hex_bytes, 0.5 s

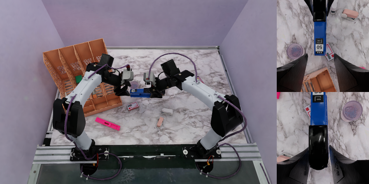R 84 829 446, -74 68 2, 4 1 100, 37. L -36 792 450, 84 54 -3, -4 0 -100, 56. Camera 961, 1 88 48, 100 -2 0

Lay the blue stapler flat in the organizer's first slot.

800800800800800800FFF7FF8028548008008005B0
